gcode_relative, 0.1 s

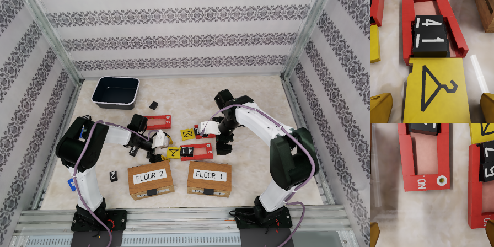R 284 -154 99, 4 24 -97, 100 3 5, 93. L 279 52 15, -8 -83 -56, -100 10 -1, 77. Camera -167 -41 893, 56 2 -83, -1 -100 -3

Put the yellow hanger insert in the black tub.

T1 G91 G1 X-0.3 Y0.5 Z-3.8 A0.3 B0.5 C0.2 S92.9
T2 G91 G1 X0.0 Y0.0 Z0.0 A0.0 B0.0 C0.0 S76.0
